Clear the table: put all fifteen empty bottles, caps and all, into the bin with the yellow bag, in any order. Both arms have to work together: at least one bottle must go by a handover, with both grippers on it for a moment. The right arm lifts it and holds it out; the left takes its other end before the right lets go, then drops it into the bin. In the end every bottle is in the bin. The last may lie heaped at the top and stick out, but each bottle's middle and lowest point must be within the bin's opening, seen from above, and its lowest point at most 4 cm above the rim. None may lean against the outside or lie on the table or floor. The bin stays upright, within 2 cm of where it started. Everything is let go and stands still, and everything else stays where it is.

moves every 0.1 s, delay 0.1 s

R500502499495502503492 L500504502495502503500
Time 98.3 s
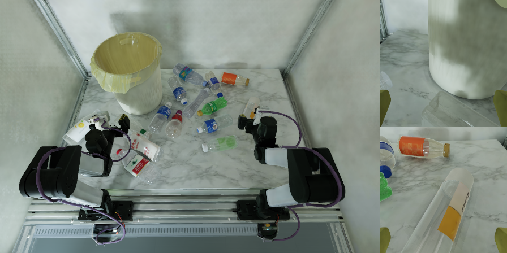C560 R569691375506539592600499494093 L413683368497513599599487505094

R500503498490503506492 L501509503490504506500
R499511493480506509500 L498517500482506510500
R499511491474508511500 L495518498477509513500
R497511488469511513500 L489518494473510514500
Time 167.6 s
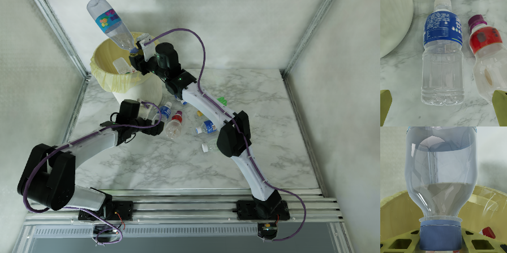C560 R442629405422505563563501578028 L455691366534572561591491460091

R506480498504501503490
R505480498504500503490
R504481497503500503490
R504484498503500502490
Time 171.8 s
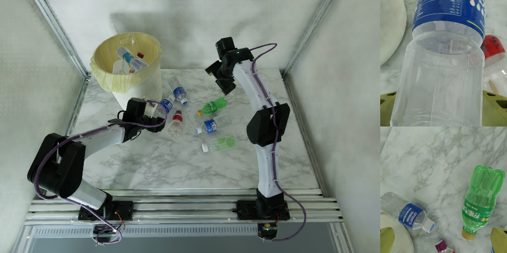C560 R529673406487592538561537431086 L460690371535570562590494457062

R519568484473513501500 L508424476503509505490
R511554483478508500500 L507431480501508506490
R506544483481505500500 L506439483499507507490
R502532482485501499500 L500439489499504506490
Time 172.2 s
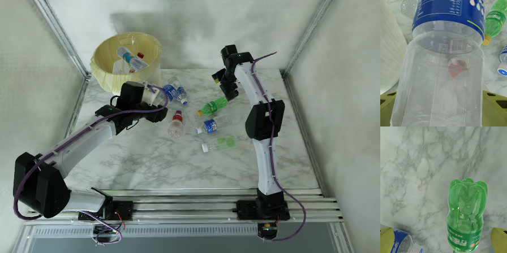C560 R535686408490596527551528419086 L465663369539566564587498450062

R501525480487499499500 L495437493500502505490
R501524479487499498500 L489439502499499504490
R501524478486499498500 L485445510498496503490
R501524478486499498500 L476458521496492503490
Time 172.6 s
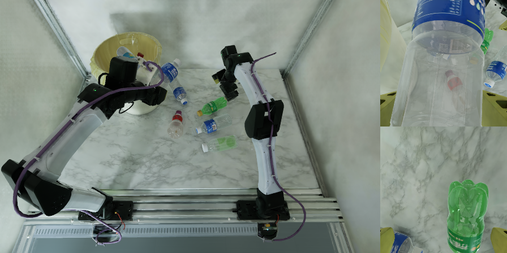C560 R535687409490596527550528418086 L466636370541561568586500449062

R501524478486499499500 L466468528494489502490
R500524479487499499500 L456480536492486501490
R500524479487499499500 L454488540491485500490
R501523480487499499500 L452503543489484498490
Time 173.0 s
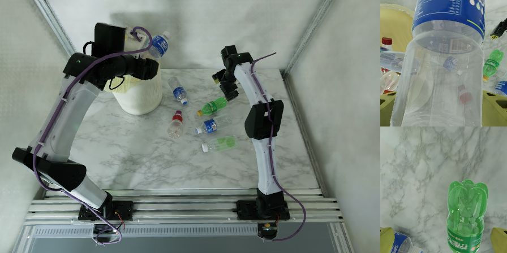C560 R535687409490596526550528418086 L458620383533559574591501459062

R501522481488499499500 L451514545488483496490
R501519485490499499500 L451536542485484496490
R500513490493499499500 L453551539484485495490
R500505494497500499500 L463550524486489495490
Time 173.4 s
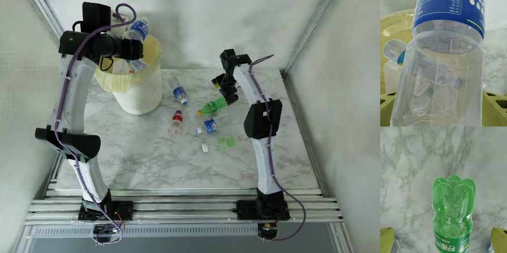C560 R536692405491598517551520416086 L441622401519564575597497477062

R500500498 L472538515491492495490
R500497501 L483523505495495496490
R500495502 L490514503497498496490
R500494502 L496501499500500497490
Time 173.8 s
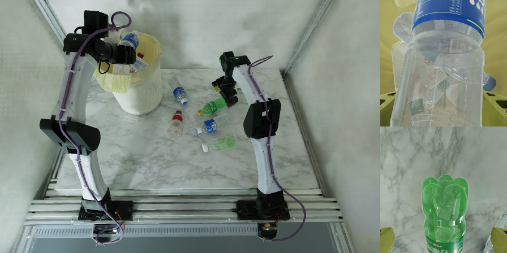C560 R536694403491599514551516416086 L432636405512573568599494488062

R499495502 L498494497
R500495502 L499494497
R500495502 L499494497
R500494503 L499494497
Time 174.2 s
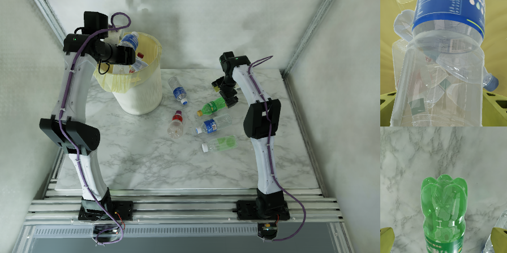C560 R536694403491599513551516415086 L431636406512573567599494488062

R499493503 L499494497
R499493503 L499494497
R499493503 L499494497
R500494503 L499494497
